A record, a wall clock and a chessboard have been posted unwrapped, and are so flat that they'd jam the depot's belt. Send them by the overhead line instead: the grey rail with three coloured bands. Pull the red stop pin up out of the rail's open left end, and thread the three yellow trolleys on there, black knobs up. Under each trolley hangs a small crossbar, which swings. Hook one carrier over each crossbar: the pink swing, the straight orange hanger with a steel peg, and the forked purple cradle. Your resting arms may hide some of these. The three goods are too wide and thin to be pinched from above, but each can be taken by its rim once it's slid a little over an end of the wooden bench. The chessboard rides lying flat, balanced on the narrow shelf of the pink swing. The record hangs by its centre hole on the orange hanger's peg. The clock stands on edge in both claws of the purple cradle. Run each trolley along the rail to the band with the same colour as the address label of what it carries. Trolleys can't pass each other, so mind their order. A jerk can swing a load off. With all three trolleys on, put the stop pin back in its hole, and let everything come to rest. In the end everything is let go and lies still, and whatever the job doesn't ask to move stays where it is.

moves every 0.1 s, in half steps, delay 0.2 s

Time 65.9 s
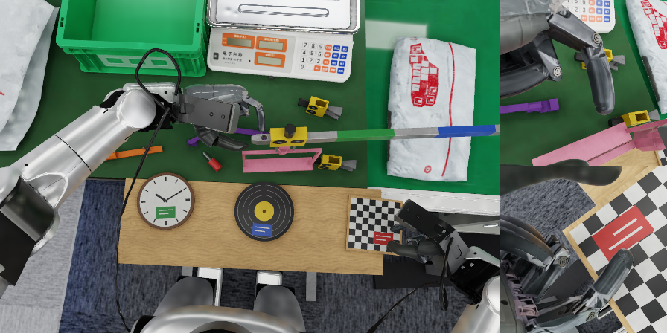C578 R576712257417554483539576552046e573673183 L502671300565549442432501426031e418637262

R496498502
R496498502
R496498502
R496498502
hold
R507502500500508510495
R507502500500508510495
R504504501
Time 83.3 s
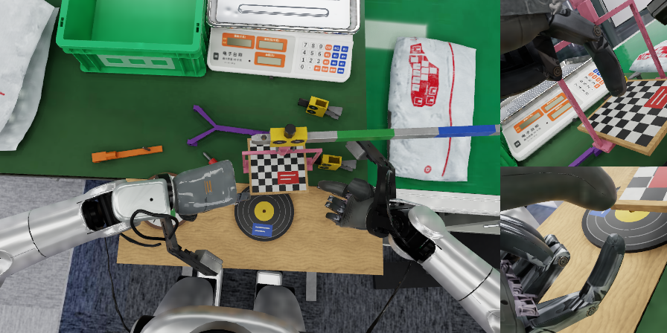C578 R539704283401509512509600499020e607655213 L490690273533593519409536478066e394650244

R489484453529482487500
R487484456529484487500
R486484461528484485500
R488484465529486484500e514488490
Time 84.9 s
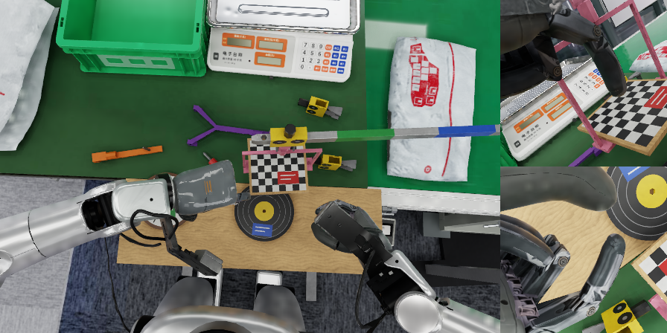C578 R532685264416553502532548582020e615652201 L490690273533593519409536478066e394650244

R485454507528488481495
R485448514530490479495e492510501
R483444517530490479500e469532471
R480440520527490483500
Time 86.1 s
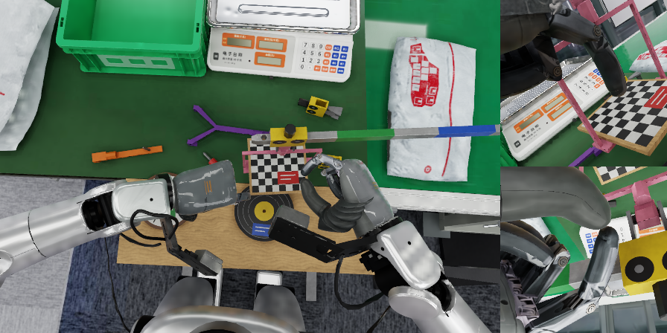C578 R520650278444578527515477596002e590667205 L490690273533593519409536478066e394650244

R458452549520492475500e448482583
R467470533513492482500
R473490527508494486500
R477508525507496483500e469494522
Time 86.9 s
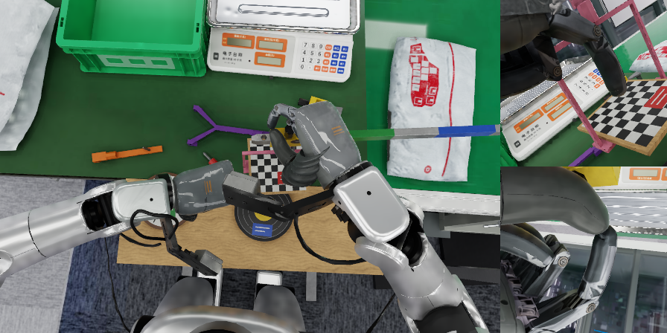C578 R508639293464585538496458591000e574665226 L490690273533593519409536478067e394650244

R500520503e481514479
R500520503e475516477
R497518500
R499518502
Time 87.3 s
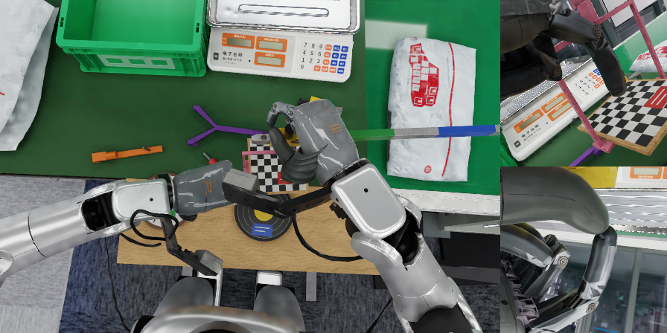C578 R508641294464585539496457590000e573666225 L490690273533593519409536478067e394650244

R500516503
R500514500e488508486
R500508500e487506488
R497504498
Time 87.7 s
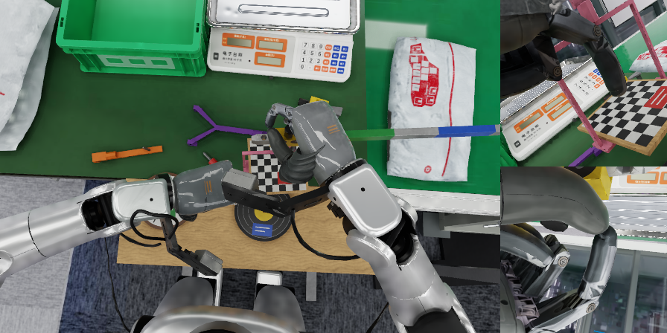C578 R508644294464585538496458591000e571667223 L490690273533593519409536478067e394650244

hold
hold
R504504498
R508508499
R520506500
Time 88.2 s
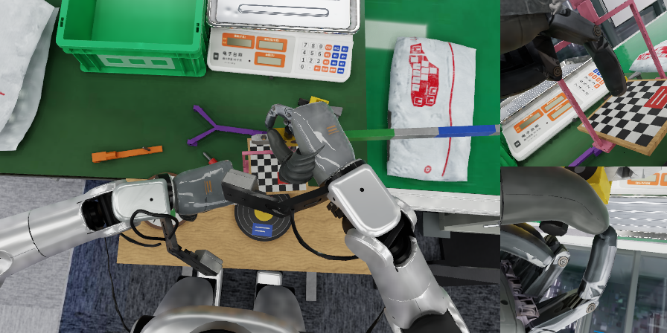C578 R508644294464585538496458591000e570667221 L490690273533593519409536478067e394650244

R529502501
R540500502
R549502500
R560504501
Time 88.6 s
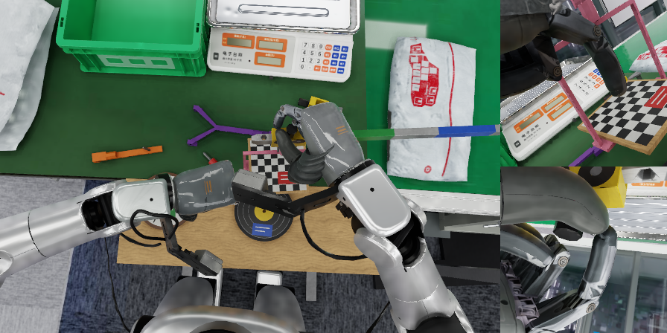C578 R512645294463585537496458591000e573667220 L490690273533593519409536478067e394650244

R568504502
R575504505
R578504504
R558504502
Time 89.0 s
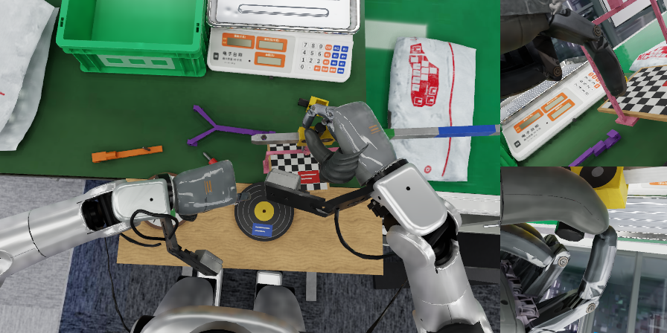C578 R523645295463585537496458591000e581667218 L490690273533593519409536478067e394650244

R556502501
R565500502
R561502504
R561506504
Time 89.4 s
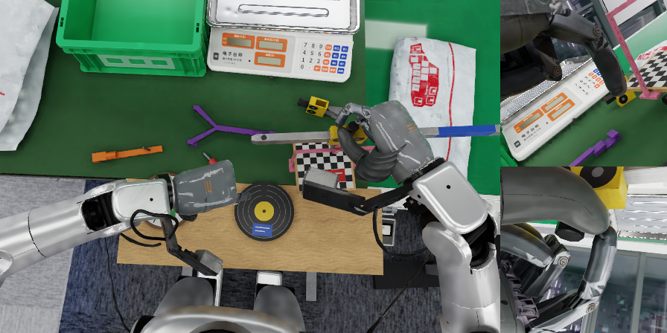C578 R536645295463585537496458591000e590665215 L490690273533593519409536478067e394650244

R569504503e536488477
R561506504
R558506502501504498500
R568504502
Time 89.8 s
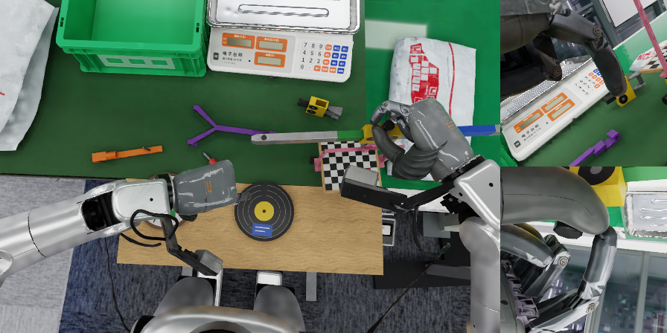C578 R548645296463585538496458591000e598663211 L490690273533593519409536478067e394650244

R559504503500504497500
R559504503498508496500
R568502502498510499500
R559504503500508500500
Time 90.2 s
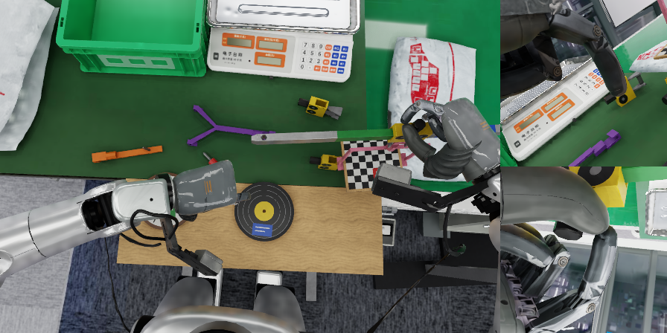C578 R560645296465585539498457590000e603660207 L490690273533593519409536478067e394650244

R558504502498508499500
R568504502498510499500
R558502502498508499500
R558504502498508499500
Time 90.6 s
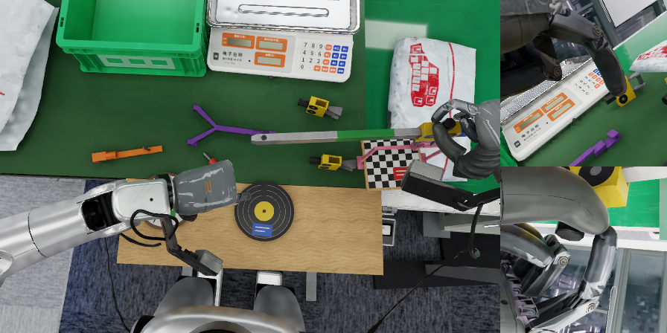C578 R572645297467585541503457590000e607658204 L490690273533593519409536478067e394650244

R566502503500510500500
R558504502498508499500
R558504502498508499500
R568502502501510498500
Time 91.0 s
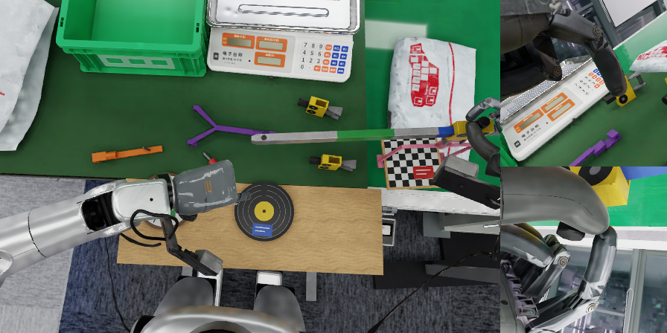C578 R584645297469585543508458590000e611655201 L490690273533593519409536478067e394650244

R558502502500508497500
R558502502498508499500
R569500503500510500500
R558500502500508500500
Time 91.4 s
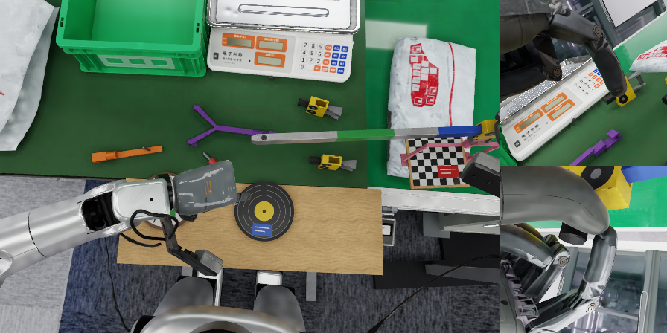C578 R595645298472585544513458590000e614653199 L490690273533593519409536478067e394650244

R553502501498508499500
R560502501498508499500
R562500503500510497500
R555498502501508498500e522474493
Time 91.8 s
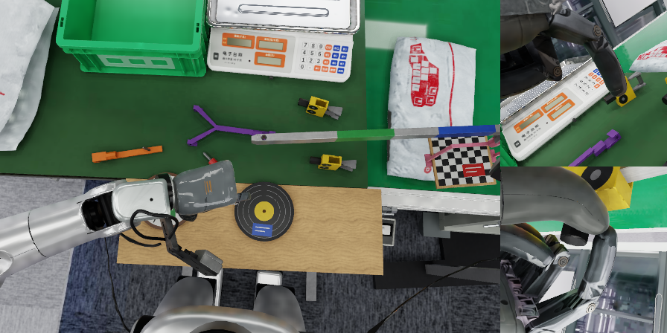C578 R607645298474585546518458589000e617650198 L490690273533593519409536478067e394650244

R542498503500506500500e522474493
R536502501
R523500502498504499500
R514498500
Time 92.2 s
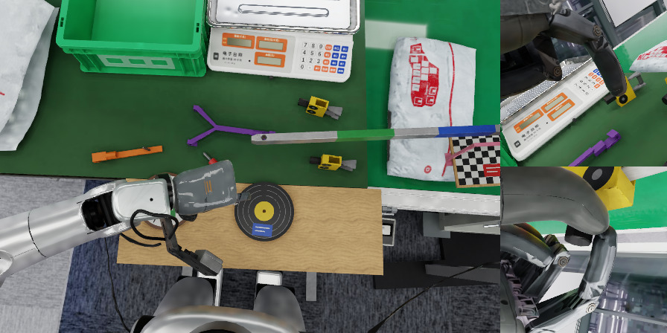C578 R617645298476585547522458588000e620647197 L490690273533593519409536478067e394650244

R507498500
R506498499
R496488499
R487480501
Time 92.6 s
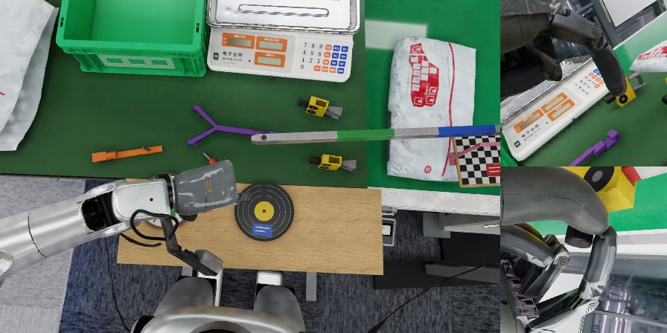C578 R619645298477585547524458588000e621645197 L490690273533593519409536478067e394650244

R482458487e514482488
R483440476e517478480
R491462481
R496490495
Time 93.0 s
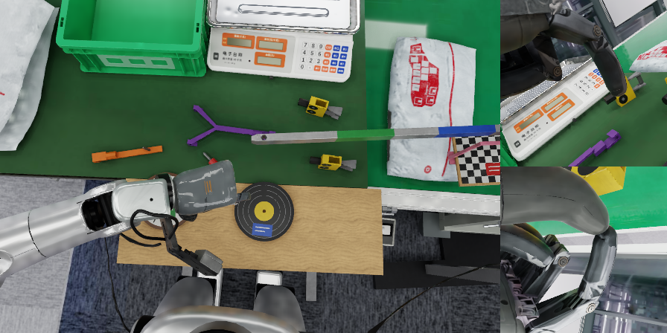C578 R616639297476585547524458588000e622644196 L490690273533593519409536478067e394650244

hold
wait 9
R478512482499498494500
R458524465498496489500
R447534457498496486500
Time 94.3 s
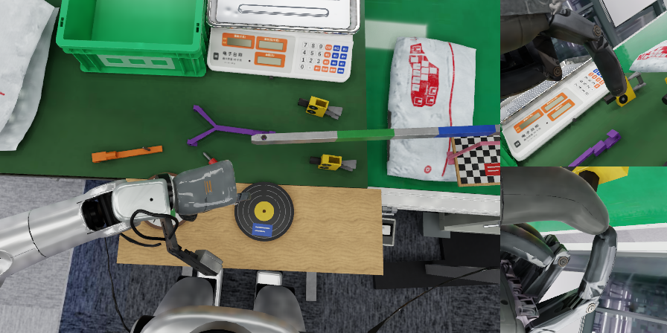C578 R615636295478586547523458588000e623643194 L490690273533593519409536478067e394650244

R468524472497498493500
R467528477497496493500
R459536475497494488500
R446544469497492488500
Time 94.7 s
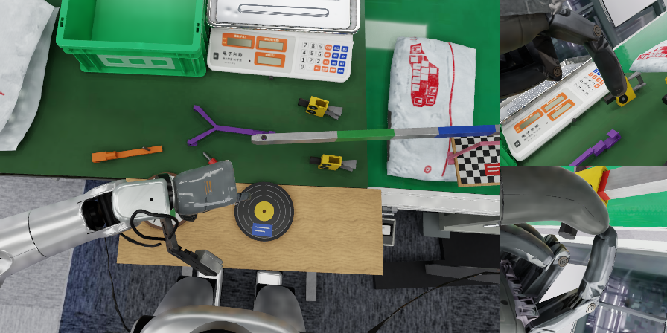C578 R607641289484588545517457589000e621645188 L490690273533593519409536478067e394650244

R468528480497496493500
R469532485497496493514
R458544487497494488507
R446552483495490487500
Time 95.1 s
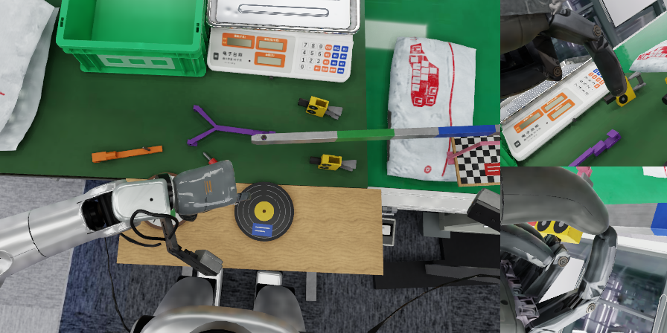C578 R599647284489589543511458590001e619647183 L490690273533593519409536478067e394650244

R468530490497494493500
R469530492497494493505
R457542494497492488505
R446552493495488487500
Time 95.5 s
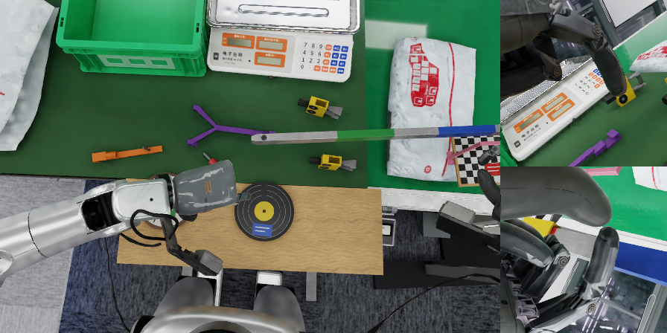C578 R591655282494591540503460591005e618648182 L490690273533593519409536478067e394650244

R467528498497494493500
R469526502497494493508
R457538506498490489508
R447546506497488488505
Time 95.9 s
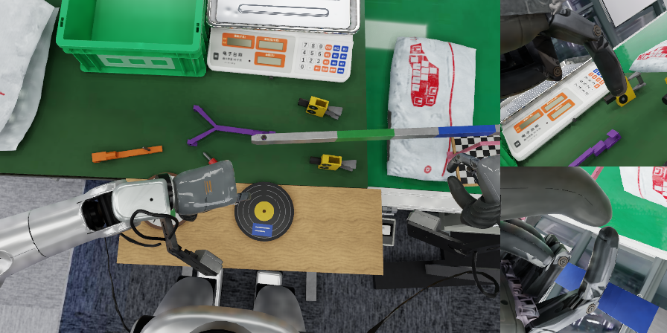C578 R583664281499593537494463593006e617649183 L490690273533593519409536478067e394650244

R469526505499492492500
R467524508499492492509
R455536512497490488509
R443542514495488487506
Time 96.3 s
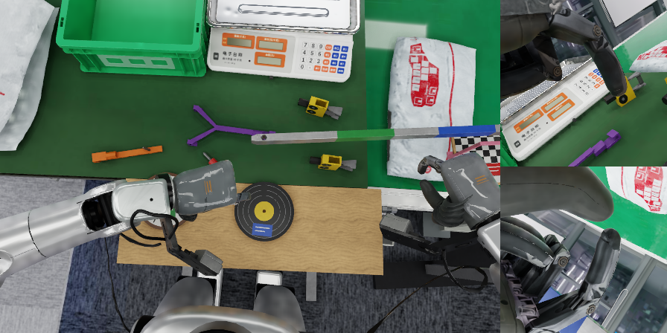C578 R574671281504594535485466593012e616651187 L490690273533593519409536478067e394650244

R466520513499492492500
R463518513499492492509
R451530517498488486509
R437534519496486485506
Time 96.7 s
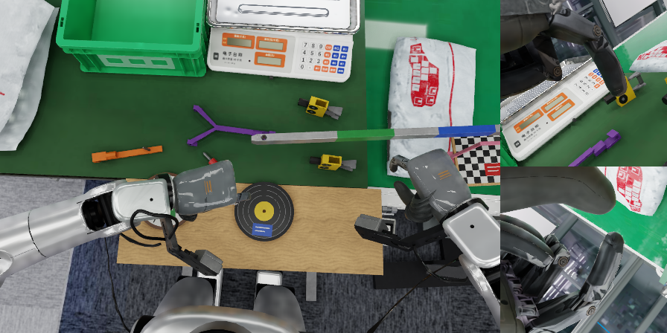C578 R566678283510594533475470592019e613654194 L490690273533593519409536478067e394650244

R461516516499492492500
R458512517499492492510
R448524522496490485510e483500562
R433526526497486483506e478496575
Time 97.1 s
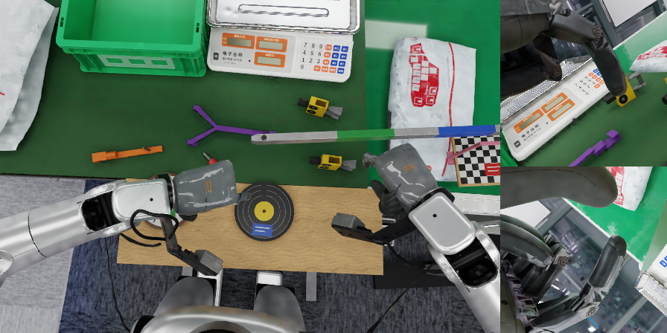C578 R557684285517594531466476591026e609657202 L490690273533593519409536478067e394650244

R464508523501492488500
R461510524500494490509
R450524528498492486509
R433528531496488485506e463490576
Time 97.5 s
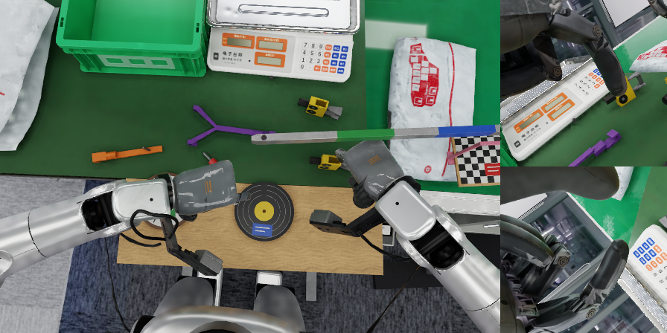C578 R547689289524592530458482589033e605657213 L490690273533593519409536478067e394650244

R458512521499492492500e484482557
R466512530500494490500
R460530535498494486500
R448532534498492486500
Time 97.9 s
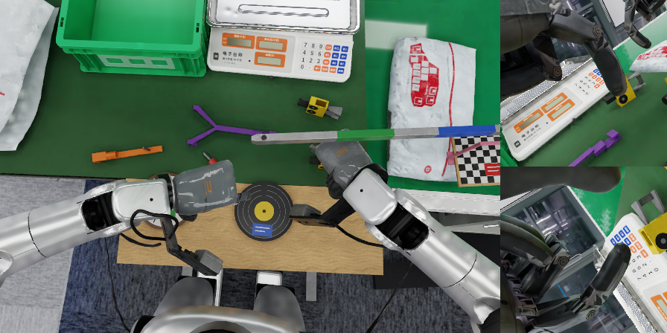C578 R538695293531591529452489587038e599656224 L490690273533593519409536478067e394650244

R463518525499494492500e471482548
R472516522499496494500e480480542
R483516527500498493500
R479518522499498494500
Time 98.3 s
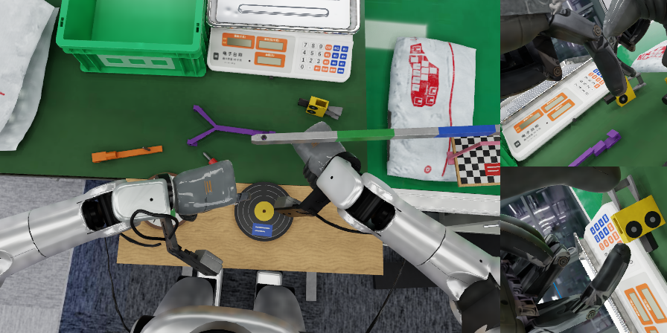C578 R530701298537589528447495585038e591655232 L490690273533593519409536478067e394650244

R480516518
R485512514500496497500
R487510511
R490506510500498497500
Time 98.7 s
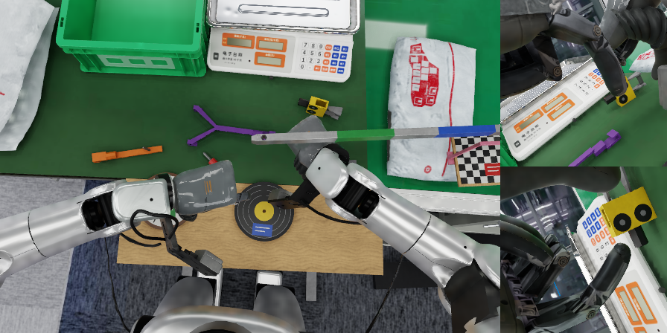C578 R528705302540587528446498584038e587653237 L490690273533593519409536478067e394650244

R489506509
R489506509
R490508507498498499500
R493506507
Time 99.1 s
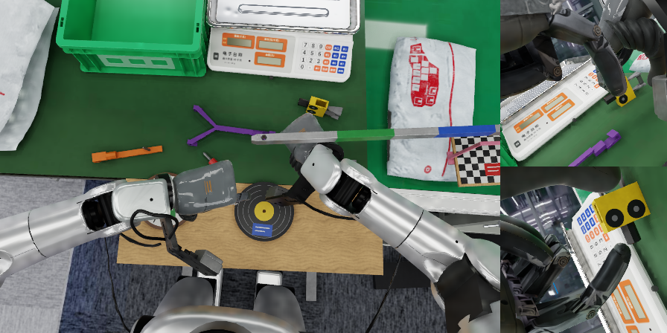C578 R526707303541587528446499584038e584653238 L490690273533593519409536478067e394650244

R494502505
R496500502
hold
hold
